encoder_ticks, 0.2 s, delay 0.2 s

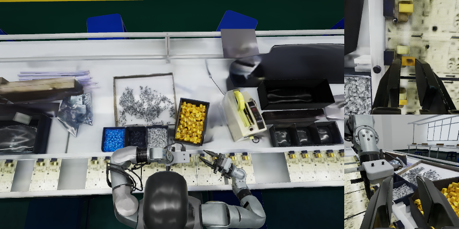R joints -5 -57 33 9 68 -52 61, 214 -142 208, 46 87 18, 89 -46 -1, 28. L joints -81 32 -73 -15 -74 72 3, 201 -24 97, 1 -34 -94, -100 -5 1, 16. Camera 78 3 1079, 34 -1 -94, 1 -100 1
1991,1396,2424,2153,2825,1452,2746,28,1122,2411,1217,1879,1210,2869,2076,16

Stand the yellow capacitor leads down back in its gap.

1991,1396,2424,2153,2825,1452,2746,29,1122,2403,1194,1902,1248,2844,2046,0
